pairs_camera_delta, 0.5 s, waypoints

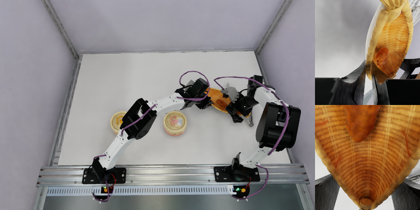R 416 53 1034, -20 33 92, 64 -66 38, 77. L 280 -11 1049, 61 -3 79, 55 -70 -45, 7. Camera 968, -2 -49 -87

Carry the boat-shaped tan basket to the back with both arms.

R: position x=-3 y=-3 z=+2 rotation rx=+0.7 ry=-1.3 rz=-0.9 grip=-1 | L: position x=-4 y=+15 z=+25 rotation rx=-2.0 ry=-2.5 rz=+0.4 grip=-7
